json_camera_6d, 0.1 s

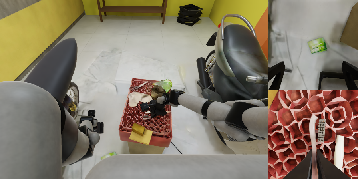R 111 161 800, -28 72 63, -26 -69 67, 7. L -259 265 867, -4 41 91, 100 -7 7, 89. Base. Camera 1333, 0 -69 -72
{"right": {"position": [0.111, 0.161, 0.800], "rotation": [-0.923, -0.024, -0.383, -0.261, -0.694, 0.672], "gripper": 0.007}, "left": {"position": [-0.259, 0.265, 0.867], "rotation": [-0.092, -0.909, 0.406, 0.995, -0.068, 0.072], "gripper": 0.089}, "base": [0.000, 0.000, 0.000]}

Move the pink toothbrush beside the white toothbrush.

{"right": {"position": [0.109, 0.162, 0.801], "rotation": [-0.924, -0.023, -0.382, -0.261, -0.692, 0.673], "gripper": 0.024}, "left": {"position": [-0.259, 0.264, 0.866], "rotation": [-0.092, -0.909, 0.406, 0.995, -0.068, 0.073], "gripper": 0.089}, "base": [0.000, 0.000, 0.000]}
